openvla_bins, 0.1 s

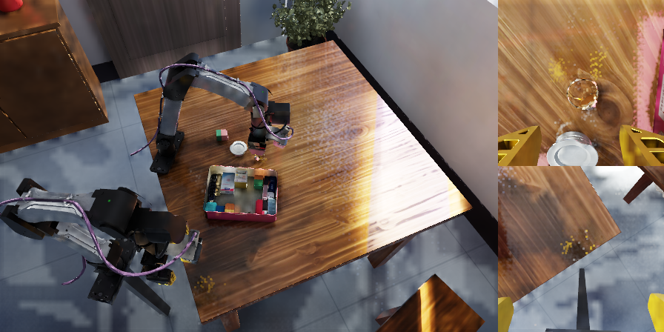R -175 223 836, 34 56 75, -18 83 -53, 93. L 41 -74 1248, 5 55 83, -22 82 -53, 54. Camera 1084, -1 -54 -84

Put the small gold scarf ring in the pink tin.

128 128 128 128 128 128 255 128 129 130 128 124 122 148
